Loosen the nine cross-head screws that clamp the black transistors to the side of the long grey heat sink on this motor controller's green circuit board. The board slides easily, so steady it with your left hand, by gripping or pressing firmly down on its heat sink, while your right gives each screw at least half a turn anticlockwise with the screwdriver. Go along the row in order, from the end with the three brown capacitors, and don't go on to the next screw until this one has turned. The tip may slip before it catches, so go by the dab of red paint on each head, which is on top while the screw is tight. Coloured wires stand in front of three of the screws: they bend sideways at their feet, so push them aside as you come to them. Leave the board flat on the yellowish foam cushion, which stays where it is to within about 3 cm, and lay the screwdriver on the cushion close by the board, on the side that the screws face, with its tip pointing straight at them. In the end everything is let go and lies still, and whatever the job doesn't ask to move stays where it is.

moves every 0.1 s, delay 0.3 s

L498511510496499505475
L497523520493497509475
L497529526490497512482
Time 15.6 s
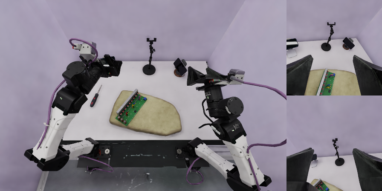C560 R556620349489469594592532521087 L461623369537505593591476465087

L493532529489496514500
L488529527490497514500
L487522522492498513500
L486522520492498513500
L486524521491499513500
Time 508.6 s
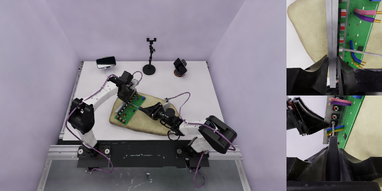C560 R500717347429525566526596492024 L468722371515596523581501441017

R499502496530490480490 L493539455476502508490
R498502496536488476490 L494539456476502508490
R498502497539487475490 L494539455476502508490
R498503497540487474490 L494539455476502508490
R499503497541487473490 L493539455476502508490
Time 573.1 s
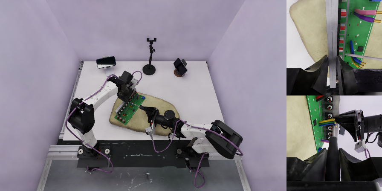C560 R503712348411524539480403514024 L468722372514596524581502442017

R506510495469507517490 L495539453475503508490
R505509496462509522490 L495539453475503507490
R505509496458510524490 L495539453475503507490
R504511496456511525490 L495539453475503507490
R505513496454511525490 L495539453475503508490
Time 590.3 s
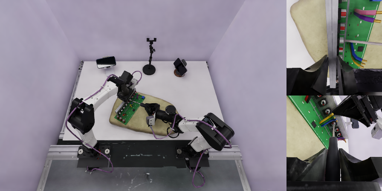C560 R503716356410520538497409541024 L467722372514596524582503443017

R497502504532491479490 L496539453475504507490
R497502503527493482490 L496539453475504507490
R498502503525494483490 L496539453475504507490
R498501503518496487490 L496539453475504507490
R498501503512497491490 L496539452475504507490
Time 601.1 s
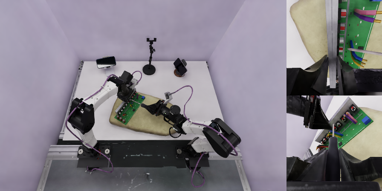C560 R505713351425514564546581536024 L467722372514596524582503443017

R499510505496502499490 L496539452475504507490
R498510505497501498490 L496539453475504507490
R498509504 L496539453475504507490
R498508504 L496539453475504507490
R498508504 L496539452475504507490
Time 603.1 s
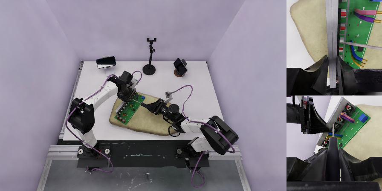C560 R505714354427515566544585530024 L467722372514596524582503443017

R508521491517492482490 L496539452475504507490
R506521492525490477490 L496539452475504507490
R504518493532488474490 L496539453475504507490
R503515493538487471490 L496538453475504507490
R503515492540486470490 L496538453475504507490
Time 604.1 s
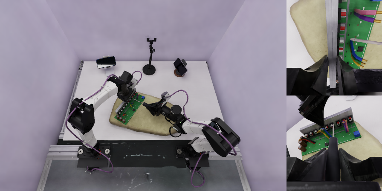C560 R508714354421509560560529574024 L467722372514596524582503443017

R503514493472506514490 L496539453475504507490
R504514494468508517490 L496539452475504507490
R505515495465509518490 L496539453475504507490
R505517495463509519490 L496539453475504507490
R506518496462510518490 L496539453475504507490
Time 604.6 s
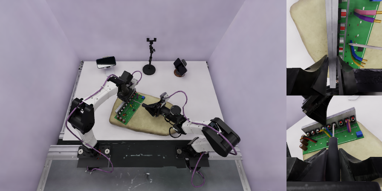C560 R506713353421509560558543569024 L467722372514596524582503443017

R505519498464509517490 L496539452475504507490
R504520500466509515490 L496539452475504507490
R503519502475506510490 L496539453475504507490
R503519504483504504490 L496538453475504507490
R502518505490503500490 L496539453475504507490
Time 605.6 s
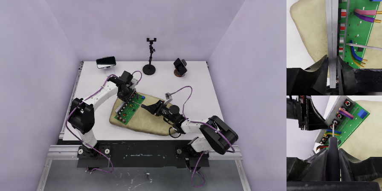C560 R505716352426518565545584529024 L467722372514596524582503443017

R497506505 L496539452475504507490
R497506504 L496539453475504507490
R496505503 L496539453475504507490
R495504503 L496538453475504507490
R495504504 L496539452475504507490
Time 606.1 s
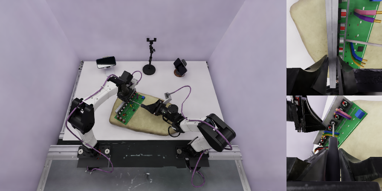C560 R504718354427519565546585527024 L467722372514596524582503443017

R495505504 L496539452475504507490
R495506504 L496539452475504507490
R495506504 L496539453475504507490
R500500500500500500490 L496538453475504507490
R500500500 L496539453475504507490
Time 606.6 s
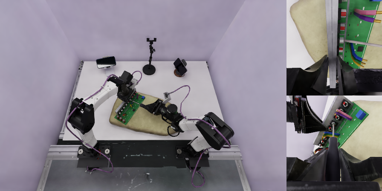C560 R503718354426518565545585527024 L467722372514596524582503443017

L496539452475504507490
L496539452475504507490
R499502499503499498490 L496539453475504507490
R498503498507498496490 L496538453475504507490
R497503499517495489490 L496538453475504507490
R497503499528491483490 L496539452475504507490
R498503498536489478490 L496539452475504507490
R499503497540488476490 L496539452475504507490
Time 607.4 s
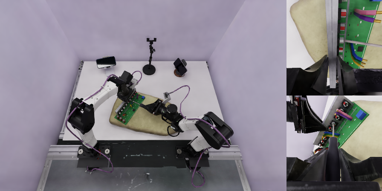C560 R503718354426518565546583530024 L467722372514596524582503443017

R500503497542487475490 L496538453475504507490
R501503496542487474490 L496539453475504507490
R501503497543487474490 L496539453475504507490
R500504497543487473490 L496539452475504507490
R499504498543487473490 L496539452475504507490
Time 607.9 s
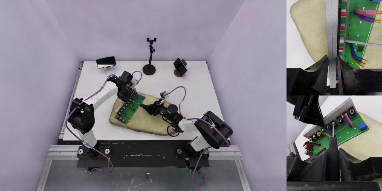C560 R504718355421512560557550565024 L467722372514596524582503443017

R499505498544487473490 L496539452475504507490
R499505498544487473490 L496538453475504507490
R500505498544488473490 L496538453475504507490
R500505498544488473490 L496539453475504507490
R501504498544488473490 L496539452475504507490
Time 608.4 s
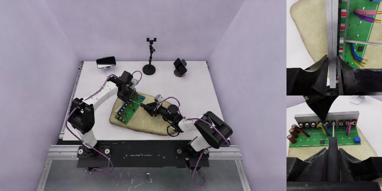C560 R504717356415509552552498585024 L467722372514596524582503443017

R501504499544488473490 L496539452475504507490
R502504499544488473490 L496539452475504507490
R502504499543488473490 L496539453475504507490
R501504499543488472490 L496538453475504507490
R500503500543488472490 L496538453475504507490
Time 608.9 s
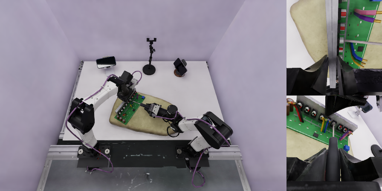C560 R504717356411512543531446578024 L467722372514596524582503443017

R499504501543489472490 L496539452475504507490
R498504502543488473490 L496539452475504507490
R498504503543488473490 L496539452475504507490
R497504503542488473490 L496538453475504507490
R497503503542487473490 L496539453475504507490
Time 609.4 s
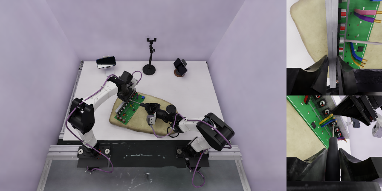C560 R504716356409519537499411545024 L467722372514596524582503443017

R497502503531490480490 L496539453475504507490
R497502503520494486490 L496539452475504507490
R498501503511496492490 L496539452475504507490
R499501502506498495490 L496539452475505507490
R500500500500500500490 L496538453475504507490
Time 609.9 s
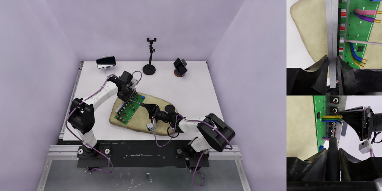C560 R503716356410527535473404504024 L467722372514596524582503443017

R500500500500500500490 L496538453475504507490
L496538453475504507490
L496539452475505507490
L496540452475504507490
L496539452475504507490
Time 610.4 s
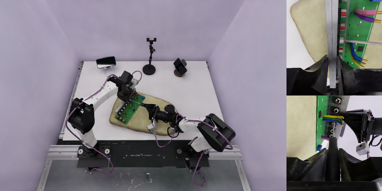C560 R503716356411528535470404501024 L467722372514596524582503443017

L496538453475504507490
L496538453475504507490
L496539452475505507490
L496539452475505507490
L496539452475504507490
L496538453475504507490
R502499498495501503490 L496539453475505507490
R504497496490503505490 L496539453475504507490
R504497496490503505490 L496539452475504507490
R500500500500500500490 L496539452475504507490
R500500500500500500490 L495539453475504507490
L495539453475504507490
L496539453475504507490
R502499499496501503490 L495539453475504507490
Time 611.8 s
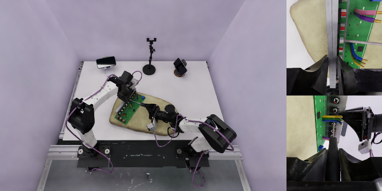C560 R504716355411528535473404507024 L468722372514596524582503443017

R505498497491503506490 L495539453475504507490
R504498497491503506490 L495539453475504507490
R507498495493502505490 L495539453475504507490
R509498494495501503490 L495539453475504507490
R510498493497501503490 L495539453475504507490
R510501492497501502490 L495539453475504507490
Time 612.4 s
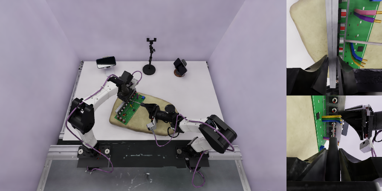C560 R504715355410527535477404514024 L468722372514596524582503443017

R511504493496501502490 L495539453475504507490
R512508494495501502490 L495539453475504507490
R513514492489502504490 L495539453475504507490
R513517490483503506490 L495539453475504507490
R510516489483502507490 L495539453475504507490
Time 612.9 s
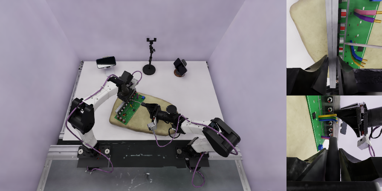C560 R506712355410523537481403515024 L468722372514596524582503443017

R507511491478504511490 L495539453475504507490
R505509492474505514490 L495539453475504507490
R504508493469506517490 L496539453475504507490
R505509493467507518490 L495539453475504507490
R505511494465507519490 L495539453475504507490
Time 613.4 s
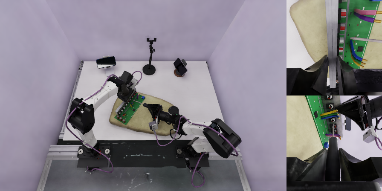C560 R508714354410521539492406533024 L468722372514596524582503443017

R505513494464508519490 L495539453475504507490
R505514495464508519490 L495539453475504507490
R505516495463508518490 L495539453475504507490
R507516498468507515490 L495538453475504507490
R508516502474506511490 L495539453475504507490
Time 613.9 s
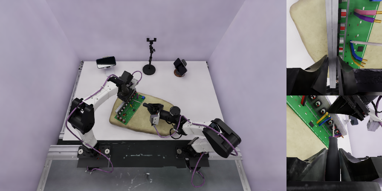C560 R508713354410513541517423562024 L468722372514596524582503443017

R508516504478505509490 L495539453475504507490
R507515505481504507490 L495539453475504507490
R505513502486503505490 L495539453475504507490
R504510503487502505490 L495539453475504507490
R503508504487502506490 L495538453475504507490
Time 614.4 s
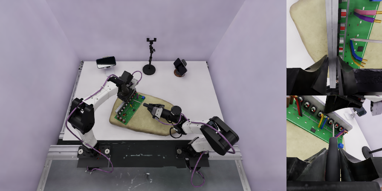C560 R509716355412510545534447578024 L468722372514596524582503443017

R504508507486503507490 L495539453475504507490
R503506508486502507490 L495539453475504507490
R501504505489501506490 L495539453475504507490
R501503502483502510490 L495538453475504507490
R500504499475504515490 L495538453475504507490
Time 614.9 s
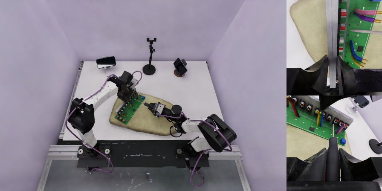C560 R511718357413511549541461582024 L468722372514596524582503443017

R501505499468507519490 L495539453475504507490
R501506499464509521490 L495539453475504507490
R502505501463510522490 L495539453475504507490
R503506502462511523490 L495539453475504507490
R503507503461512523490 L495538453475504507490
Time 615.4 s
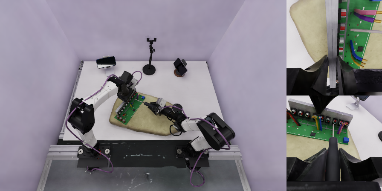C560 R510717357415509551550489586024 L468722372514596524582503443017

R503507503461512523490 L495538453475504507490
R504506503461512523490 L495538453475504507490
R504507503460512523490 L495539453475504507490
R504508503460512523490 L495539453475504507490
R504510502459512522490 L495539453475504507490
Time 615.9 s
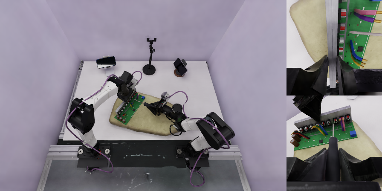C560 R510717357419509558557538573024 L468722372514596524582503443017

R503511504464511519490 L495539453475504507490
R501512507468509516490 L495538453475504507490
R501510508475507512490 L495538453475504507490
R500512508482505508490 L495538453475504507490
R500513507488504503490 L495539453475504507490
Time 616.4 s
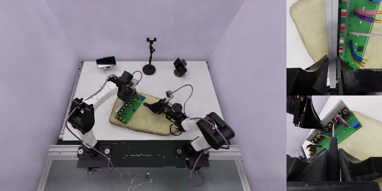C560 R509717357424513563549576543024 L468722372514596524582503443017

R498514506492502501490 L495539453475504507490
R497511506495502500490 L495539453475504507490
R496511505496501500490 L495538453475504507490
R496509504 L495538453475504507490
R496509505 L495539453475504507490
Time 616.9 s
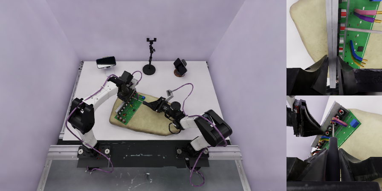C560 R508718359426516565545584531024 L468722372514596524582503443017

R500500500500500500490 L495539453475504507490
L495539453475504507490
L496538453475504507490
L496538453475504507490
R498501499503499497490 L495539453475504507490
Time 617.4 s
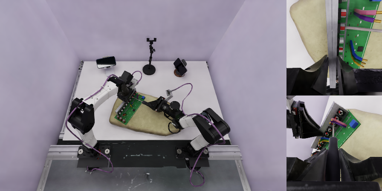C560 R507719360425516565544585530024 L468722372514596524582502443017

R496501499506498494490 L495539452475504508490
R495501499517495487490 L495539452475504507490
R495501500527492481490 L495539453475504507490
R495501500535490477490 L495539453475504507490
R496502500539488474490 L496538453475504507490
R496502500541487473490 L496538453475504507490
R496503500543487473490 L495539453475504507490
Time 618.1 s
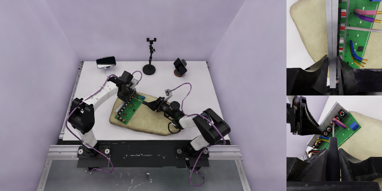C560 R507718360424513564552572546024 L468722372514596524582502443017

R496503501543487472490 L495539452475504507490
R496504501544487472490 L495539452475504507490
R497504500544487472490 L495538453475504507490
R497504500545487472490 L496538453475504507490
R498504500545487472490 L496538453475504507490
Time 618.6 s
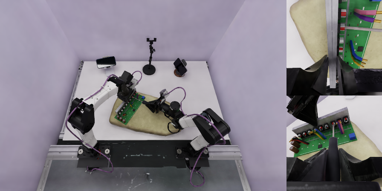C560 R507718361418509557557526578024 L468722372514596524582502443017

R498504500545487472490 L495539453475504507490
R499504500545487472490 L495539452475504507490
R500504500545487472490 L495539452475504507490
R501504499544488472490 L496538453475504507490
R500504500544488472490 L496538453475504507490
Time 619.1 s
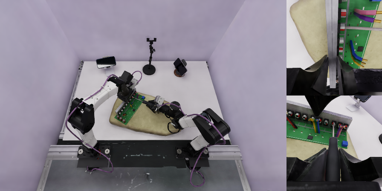C560 R508718362412509547542469585024 L468722372514596524582502443017

R500504500544488472490 L496538453475504507490
R499504502544488472490 L495539452475504507490
R498504502544488472490 L495540452475504508490
R497503503544488472490 L495539452475504507490
R496503503544488472490 L496538453475504507490
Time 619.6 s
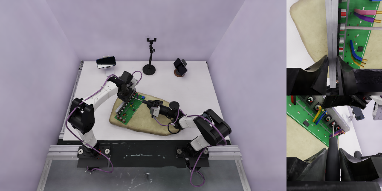C560 R508717362409515539514422561024 L468722372514596524582502443017

R496503504544488472490 L496538453475504507490
R497503503544487472490 L496538453475504507490
R497503503544487472490 L495539452475504507490
R497502503532490479490 L495540452475504508490
R498501503521494486490 L495539452475505507490
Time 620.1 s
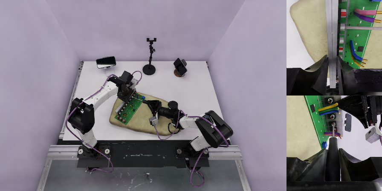C560 R507716362409524535480403516024 L468722372514596524582503443017

R499501503511496492490 L496538453475504507490
R499500502506498495490 L496538453475504507490
R500500500500500500490 L496538453475504507490
R500500500500500500490 L495539452475505507490
L495540452475505507490
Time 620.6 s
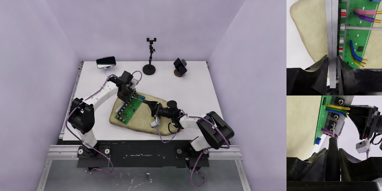C560 R507716361411530534464407489024 L467722372514596524582503443017

L495539452475505507490
L496538453475505507490
L496538453475505507490
L496538453475504507490
L495539452475505507490
L495540452475505507490
L495539452475505507490
L496538453475504507490
L496538453475505507490
R502499498495502503490 L496538453475505507490
R503498496490504505490 L495539452475505507490
R504498495490504505490 L495540452475505507490
R506498494492503504490 L495539452475505507490
R500500500500500500490 L496538453475504507490
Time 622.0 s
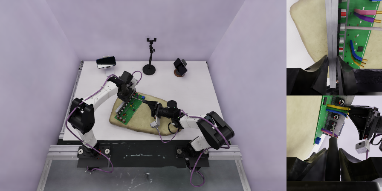C560 R507716361411530534465407491024 L467722372514596524582503443017

R500500500500500500490 L495539453475504507490
L495539453475504507490
L495539453475504508490
R503499499496501503490 L495539453475504508490
R505498498491503506490 L495539453475504508490
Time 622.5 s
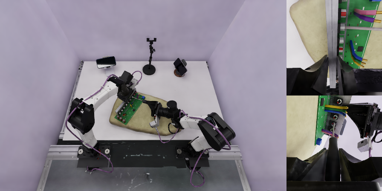C560 R507715361411530535467406497024 L468722372514596524582502443017

R505498497491503506490 L495540452475504508490
R506498495492502505490 L495539452475504508490
R509497493495501504490 L494539452475504508490
R510497492496501503490 L495539452475504508490
R512500492496501503490 L495540452475504508490
R512503493495501502490 L495539453475504508490
R511506493494501502490 L495539453475504508490
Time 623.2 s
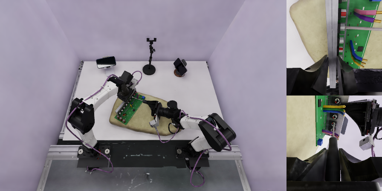C560 R508715360411528535471404504024 L468722372514596524582502443017

R509513492487502505490 L495539452475504508490
R506519491480503508490 L494539452475504508490
R504519491469506515490 L494539452475504508490
R503517492460508520490 L495540452475504508490
R503516492454509524490 L495539453475504508490
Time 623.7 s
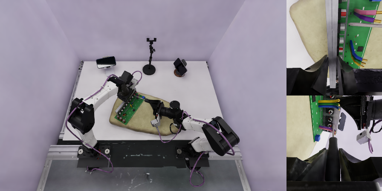C560 R511712361411525538477403509024 L468722372514596524582502443017

R503514492451510526490 L495539453475504508490
R503515492450510528490 L495539453475504508490
R503516491448511528490 L494539452475504508490
R502515490454510525490 L494539452475504508490
R501513489460509521490 L494539452475504508490
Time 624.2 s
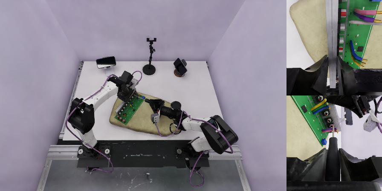C560 R511713361410516541507414550024 L468722372514596524582502443017

R502513491458510523490 L495540452475504508490
R503515493452512525490 L495539452475504508490
R504516494447513528490 L495539453475504508490
R504516495444514530490 L495539453475504508490
R505516496443515531490 L495539452475504508490
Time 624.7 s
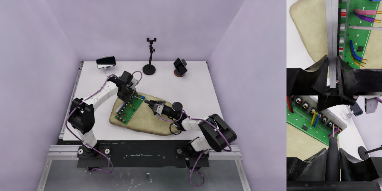C560 R511714360412508546537451579024 L468722372514596524582502443017

R505516495443515531490 L494539452475504508490
R505516496443515531490 L494539452475504508490
R506516497443516532490 L494540452475504508490
R507516498443516532490 L495539453475504508490
R507518498442517532490 L495539453475504508490
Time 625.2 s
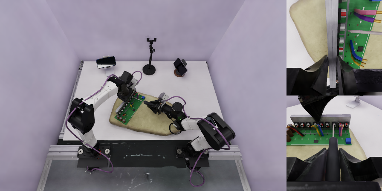C560 R510715359417507555556518581024 L468722372514596524582502443017

R506520500449514526490 L495539453475504507490
R505522502456512521490 L494539452475504508490
R505521502468508513490 L494539452475504508490
R503520503478506507490 L495539453475504508490
R502516504487504503490 L495539453475504508490
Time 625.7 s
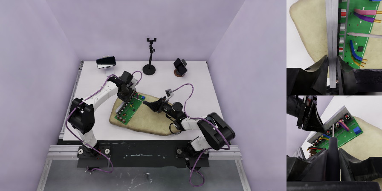C560 R509715358424511564549574546024 L468722372514596524582502443017

R500513505491502501490 L495539453475504508490
R498512505494502500490 L494539452475504508490
R497509504495501500490 L494539452475504508490
R497510503496501499490 L494539452475504508490
R497509503497501499490 L495539453475504508490
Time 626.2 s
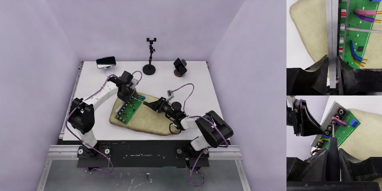C560 R509718359426516565545584531024 L468722372514596524582502443017

R496509503497501499490 L495539453475504508490
R495509504497501499490 L495539452475504508490
R500500500500500500490 L494539452475504508490
L494539452475504508490
L495539452475504508490
